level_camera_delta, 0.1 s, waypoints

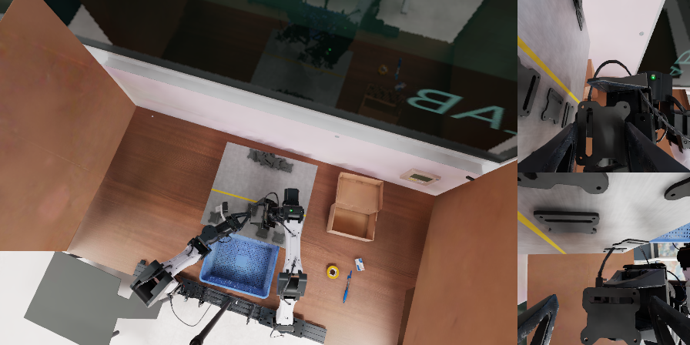R -33 1269 177, -85 51 8, -12 -4 -99, 78. L -60 1264 170, 86 9 50, 8 -100 5, 39. Camera 1475, -1 96 27, 100 1 0

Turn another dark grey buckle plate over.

R497482493501501501500 L501490500503501498461
